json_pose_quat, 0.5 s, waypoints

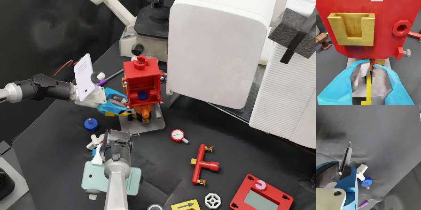R 217 -13 114, 11 44 -89, -55 78 31, 13. L 441 63 99, 62 -60 -50, -70 -72 0, 9. Camera -191 -482 1119, 53 34 -78, 54 -84 0
{"right": {"position": [0.217, -0.013, 0.114], "rotation": [0.118, -0.269, 0.935, 0.200], "gripper": 0.013}, "left": {"position": [0.441, 0.063, 0.099], "rotation": [0.187, 0.803, -0.326, 0.463], "gripper": 0.009}}

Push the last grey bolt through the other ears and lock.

{"right": {"position": [0.225, -0.006, 0.117], "rotation": [0.088, -0.109, 0.954, 0.265], "gripper": 0.000}, "left": {"gripper": 0.000}}
